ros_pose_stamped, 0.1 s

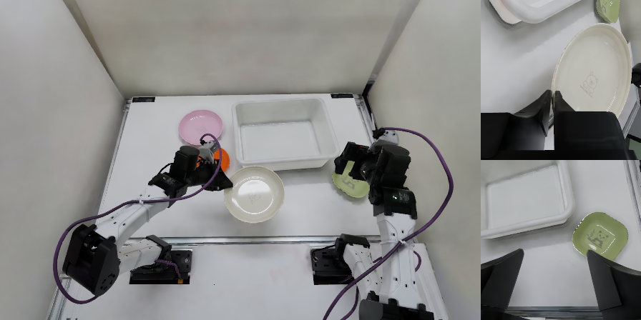R 248 -315 246, 86 1 -50, -9 -98 -18, 87. L 225 73 157, 39 -74 -54, -40 -67 63, 6. Camera -178 31 967, 52 0 -85, -1 -100 -1
right_pose: {position: {x: 0.2478, y: -0.3147, z: 0.2457}, orientation: {x: -0.863, y: 0.086, z: -0.495, w: 0.055}}
right_gripper: {position: 0.0870}
left_pose: {position: {x: 0.2246, y: 0.0732, z: 0.1570}, orientation: {x: 0.871, y: -0.106, z: 0.275, w: 0.394}}
left_gripper: {position: 0.0056}

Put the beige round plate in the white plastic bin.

right_pose: {position: {x: 0.2479, y: -0.3147, z: 0.2458}, orientation: {x: -0.863, y: 0.086, z: -0.495, w: 0.055}}
left_pose: {position: {x: 0.2630, y: 0.0443, z: 0.1885}, orientation: {x: 0.886, y: -0.043, z: 0.263, w: 0.380}}
left_gripper: {position: 0.0000}
